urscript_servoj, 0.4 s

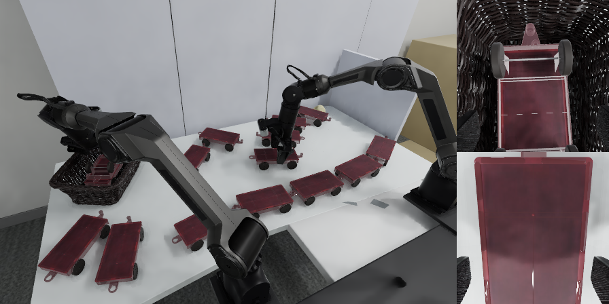R joints 37 128 -96 3 57 -33, 357 -16 50, 3 12 -99, 93 -37 -2, 94. L joints 34 141 -130 -29 67 67, 519 537 118, 47 -21 -86, -40 -92 0, 92. Camera -229 435 569, 74 -33 -58, -41 -91 0
servoj([0.6518, 2.2287, -1.6744, 0.0535, 0.9929, -0.5774]) # right
rq_move(16) # right
servoj([0.5869, 2.4677, -2.2648, -0.5077, 1.1727, 1.1715]) # left
rq_move(19) # left

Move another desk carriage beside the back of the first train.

servoj([0.6502, 2.2628, -1.6597, 0.0587, 0.9398, -0.5872]) # right
rq_move(14) # right
servoj([0.5814, 2.5161, -2.2135, -0.5109, 1.0834, 1.2137]) # left
rq_move(21) # left
